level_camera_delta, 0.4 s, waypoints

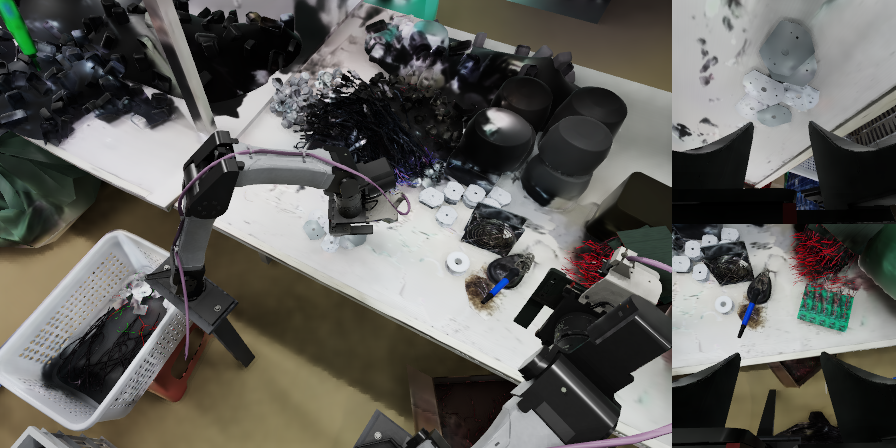R 351 587 195, 49 54 68, 81 -1 -58, 87. L 5 828 517, 11 98 16, 0 17 -99, 60. Camera 908, 0 85 53, 100 0 0

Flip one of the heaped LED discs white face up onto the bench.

L541515510490559517499
